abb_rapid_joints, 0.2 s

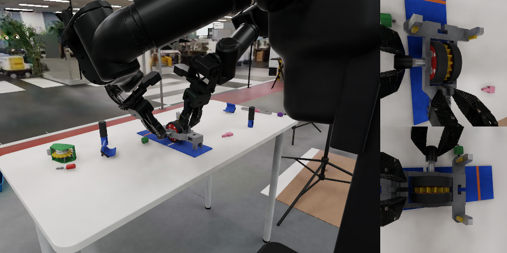R joints -88 -20 117 -113 -143 -21 -72, 397 10 77, 37 -3 -93, -6 -100 1, 25. L joints -62 43 -77 -87 21 26 -56, 462 88 51, -7 -54 -84, -100 6 4, 24. Camera -232 644 403, 65 -68 -34, -72 -70 0
T_ROB_R: MoveAbsJ [-87.9,-19.5,117.4,-113.2,-143.4,-20.5,-71.9], vmax, fine, tool0;
T_ROB_R: g_MoveTo 24.5;
T_ROB_L: MoveAbsJ [-61.5,42.7,-77.2,-87.2,21.3,25.7,-56.2], vmax, fine, tool0;
T_ROB_L: g_MoveTo 23.9;

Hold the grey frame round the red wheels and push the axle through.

T_ROB_R: MoveAbsJ [-87.9,-19.5,117.4,-113.2,-143.4,-20.6,-71.7], vmax, fine, tool0;
T_ROB_R: g_MoveTo 0.0;
T_ROB_L: MoveAbsJ [-62.3,42.8,-77.5,-88.7,21.2,28.4,-56.2], vmax, fine, tool0;
T_ROB_L: g_MoveTo 0.0;
